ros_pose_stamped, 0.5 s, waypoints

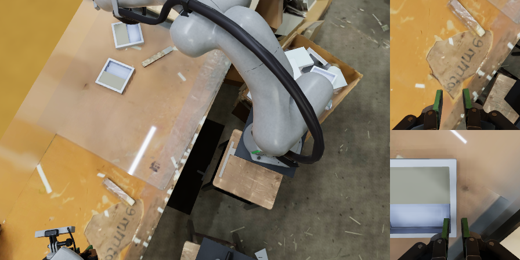R 692 -566 39, -1 0 -100, 60 -80 -1, 21. L 391 270 232, 11 -16 -98, -84 -54 0, 32. Camera 165 8 1007, 9 -22 -97, -93 -37 0
right_pose: {position: {x: 0.6923, y: -0.5656, z: 0.0394}, orientation: {x: -0.949, y: -0.316, z: 0.004, w: 0.002}}
right_gripper: {position: 0.0205}
left_pose: {position: {x: 0.3907, y: 0.2699, z: 0.2321}, orientation: {x: 0.872, y: -0.480, z: 0.087, w: 0.045}}
left_gripper: {position: 0.0322}

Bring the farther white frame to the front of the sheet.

right_pose: {position: {x: 0.6901, y: -0.5618, z: 0.0440}, orientation: {x: -0.953, y: -0.302, z: 0.000, w: -0.001}}
right_gripper: {position: 0.0320}
left_pose: {position: {x: 0.3906, y: 0.2698, z: 0.2320}, orientation: {x: 0.872, y: -0.480, z: 0.087, w: 0.046}}
left_gripper: {position: 0.0318}
